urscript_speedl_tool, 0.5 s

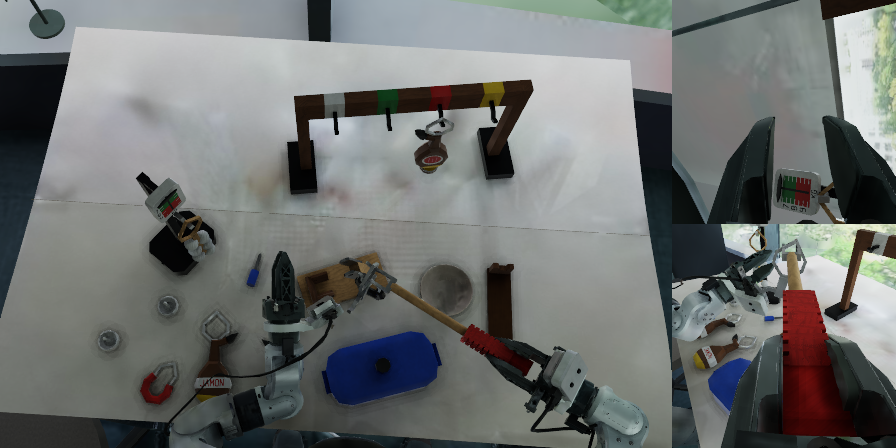R 229 850 148, -82 16 54, 55 -1 84, 22. L -76 915 301, -2 -36 93, -27 90 34, 27. Camera 1132, 1 93 37, 100 -1 0

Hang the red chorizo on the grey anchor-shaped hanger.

speedl(in_tool([0.000, 0.000, 0.000, 0.00, 0.00, 0.00]), a=5) # right
rq_move(255) # right
speedl(in_tool([-0.104, 0.054, 0.001, -0.38, -0.45, -0.44]), a=5) # left
rq_move(171) # left
